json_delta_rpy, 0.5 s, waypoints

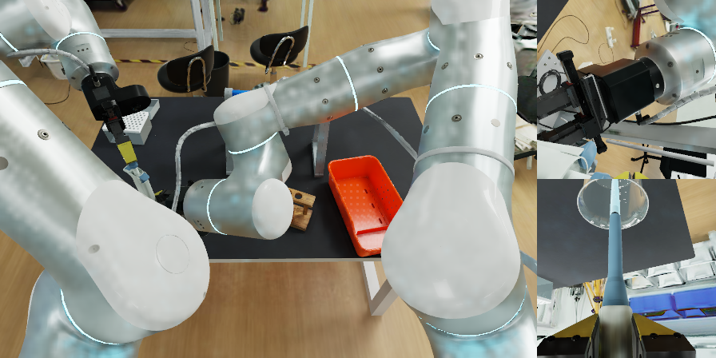R 523 280 190, 43 73 -53, -86 51 1, 22. L 531 291 336, -79 -45 -42, -36 -21 91, 0. Camera 60 27 839, 63 -2 -77, -2 -100 1

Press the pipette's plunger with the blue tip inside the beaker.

{"right": {"position": {"x": -0.2, "y": 0.2, "z": 0.1}, "rotation": {"roll": 0.0, "pitch": 0.0, "yaw": -0.1}, "grip": 0.00}, "left": {"position": {"x": 1.1, "y": -0.4, "z": -8.4}, "rotation": {"roll": -0.1, "pitch": -0.1, "yaw": -0.1}}}
